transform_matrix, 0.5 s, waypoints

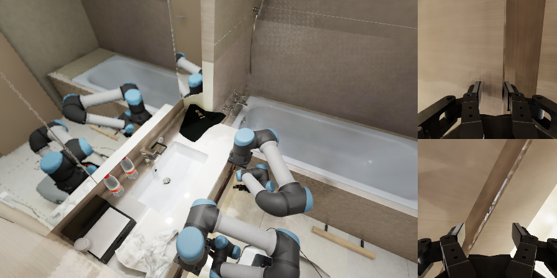R -45 -248 365, 73 2 -68, -60 -45 -65, 60. L 51 166 238, 86 -1 -51, 51 -1 86, 29. Camera -164 482 1742, 29 -59 -75, -89 -45 0
right matrix: 0.321 -0.604 0.729 -0.045 -0.891 -0.455 0.015 -0.248 0.323 -0.654 -0.684 0.365; gripper: 0.060
left matrix: 0.011 0.509 0.861 0.051 1.000 -0.009 -0.008 0.166 0.004 0.861 -0.509 0.238; gripper: 0.029

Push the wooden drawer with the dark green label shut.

right matrix: 0.322 -0.604 0.729 -0.045 -0.891 -0.455 0.017 -0.248 0.321 -0.655 -0.684 0.365
left matrix: 0.012 0.505 0.863 0.067 1.000 -0.010 -0.008 0.166 0.004 0.863 -0.505 0.239
